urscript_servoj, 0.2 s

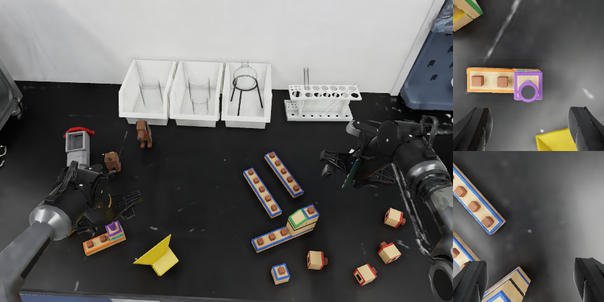R joints 4 117 -102 10 67 16, 461 -225 140, 27 17 -95, -19 -96 -22, 60. L joints -5 95 -66 10 56 -41, 338 302 110, 23 13 -96, 52 -86 0, 55. Camera -1 24 766, 65 3 -76, 5 -100 0
servoj([0.0762, 2.0452, -1.7883, 0.1775, 1.1690, 0.2834]) # right
rq_move(100) # right
servoj([-0.0820, 1.6501, -1.1466, 0.1776, 0.9832, -0.7114]) # left
rq_move(111) # left

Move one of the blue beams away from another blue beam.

servoj([0.1241, 2.1140, -1.8963, 0.1450, 1.1686, 0.1717]) # right
rq_move(99) # right
servoj([-0.0820, 1.6501, -1.1467, 0.1776, 0.9822, -0.7114]) # left
